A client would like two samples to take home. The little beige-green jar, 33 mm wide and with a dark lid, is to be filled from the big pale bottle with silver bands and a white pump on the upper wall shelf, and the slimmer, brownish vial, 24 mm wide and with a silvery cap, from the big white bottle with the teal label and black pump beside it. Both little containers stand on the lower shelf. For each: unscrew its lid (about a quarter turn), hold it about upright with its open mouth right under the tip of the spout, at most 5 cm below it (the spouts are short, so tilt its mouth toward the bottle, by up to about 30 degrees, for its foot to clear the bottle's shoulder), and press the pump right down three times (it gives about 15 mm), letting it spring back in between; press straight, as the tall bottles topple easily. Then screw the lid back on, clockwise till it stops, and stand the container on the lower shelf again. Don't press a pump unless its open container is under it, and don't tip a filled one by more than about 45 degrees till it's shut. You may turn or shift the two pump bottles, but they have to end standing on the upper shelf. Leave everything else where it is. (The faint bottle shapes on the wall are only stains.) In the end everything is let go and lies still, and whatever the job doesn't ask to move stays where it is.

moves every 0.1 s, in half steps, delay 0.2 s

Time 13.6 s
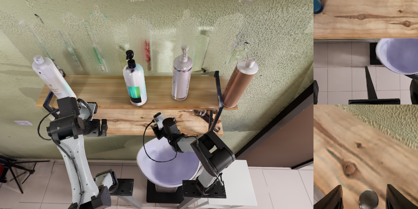C556 R492730372445551566577500564042 L431672338502589545600500495098

R508510500496506498500
R508510500
R508510500496504498500
R506510500
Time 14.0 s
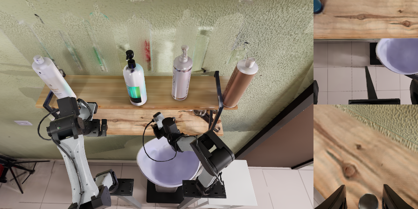C556 R492730373445551567577500563038 L431672338502589545600500495098

R504510500
R504506500
hold
hold
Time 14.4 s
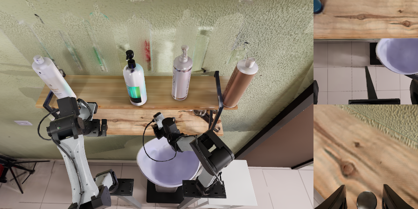C556 R493731373447552566578500562038 L431672338502589545600500495098

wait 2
R500498500502500502494
R500498500502500502494
R502500500500500500489
R502500500500500500489
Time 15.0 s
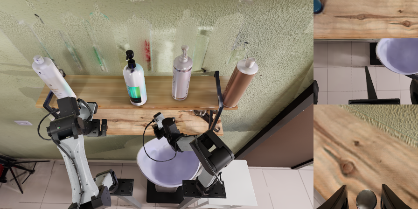C556 R493731373447553566578501562033 L431672338502589545600500495098

R500500500500500500489
R500500500500500500489
R500500500500500500489
R500500500500500500490
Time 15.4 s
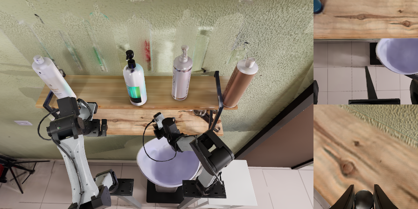C556 R493731373447553566578501562019 L431672338502589545600500495098

R500500500500500500494
R500500500500500500494
R503482486504498500494 L524496507514506499494
R504466470508494498504 L545492514526514497494
